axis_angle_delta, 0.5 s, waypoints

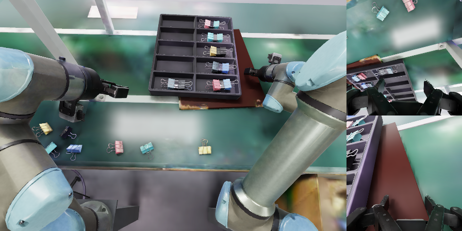R 698 -394 20, 62 10 -78, -10 -97 -21, 73. L 389 202 311, 54 -20 -82, 34 94 0, 80. Camera 79 19 748, 44 0 -90, 2 -100 1

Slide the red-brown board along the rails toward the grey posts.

right position: 0.4 1.1 0.3; rotation: 0.43 0.43 -0.80 0.4; gripper: 7.3
left position: 0.0 0.0 0.0; gripper: 8.0
